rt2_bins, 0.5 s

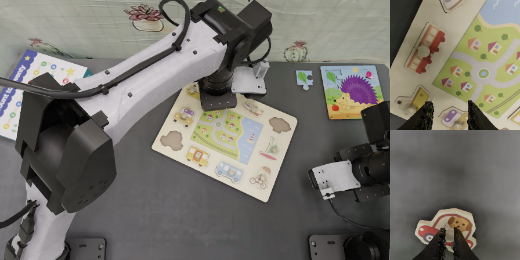R 154 -298 20, 1 -1 -100, 97 24 1, 10. L 319 -20 67, 1 -5 -100, -99 -11 -1, 31. Camera 82 33 627, 29 -2 -96, -1 -100 1

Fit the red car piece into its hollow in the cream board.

0 129 130 138 128 128 126 255 103 162 132 133 121 203 168
